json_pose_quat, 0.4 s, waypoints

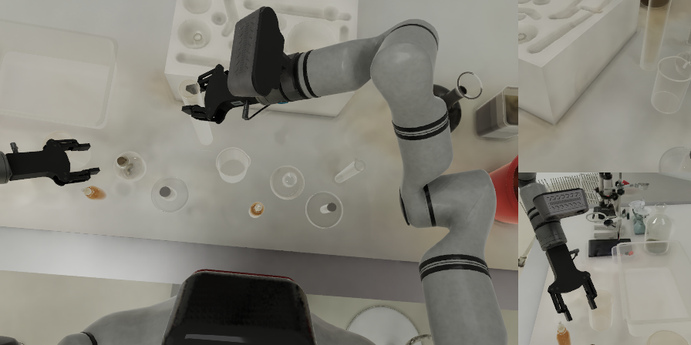R 370 111 346, 3 78 -62, 100 -4 -1, 30. L 282 340 185, 35 -60 -72, -86 -50 0, 49. Camera 154 12 854, 20 -4 -98, 9 -99 6
{"right": {"position": [0.370, 0.111, 0.346], "rotation": [0.302, -0.651, -0.622, -0.312], "gripper": 0.030}, "left": {"position": [0.282, 0.340, 0.185], "rotation": [0.188, 0.804, -0.462, 0.323], "gripper": 0.049}}

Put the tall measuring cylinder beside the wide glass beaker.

{"right": {"position": [0.332, 0.160, 0.351], "rotation": [0.313, -0.625, -0.648, -0.302], "gripper": 0.016}, "left": {"position": [0.282, 0.339, 0.185], "gripper": 0.050}}
